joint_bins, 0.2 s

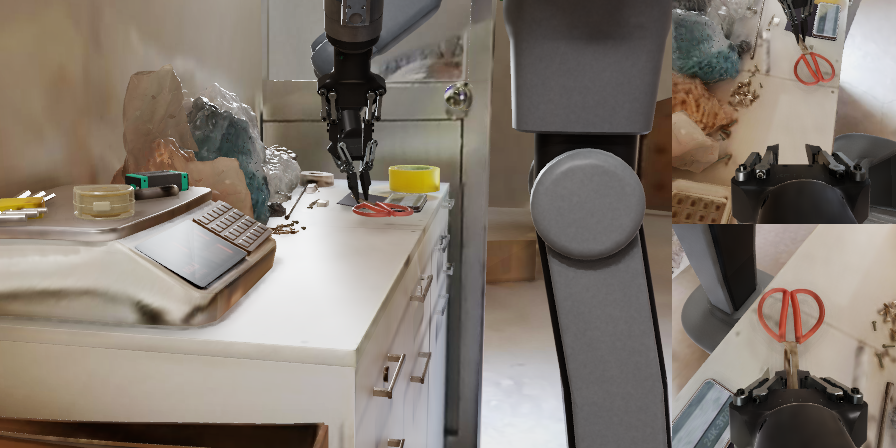R joints 40 31 -104 88 27 23 -59, 365 -272 34, -25 40 -88, 85 53 0, 14. L joints 106 46 -58 -130 -89 20 8, 325 54 157, 11 -49 -86, -97 -23 0, 36. Camera 94 1233 276, 20 -96 -19, -98 -21 0

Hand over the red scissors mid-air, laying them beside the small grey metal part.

124 131 128 125 127 130 130 0 128 128 128 128 128 128 128 88
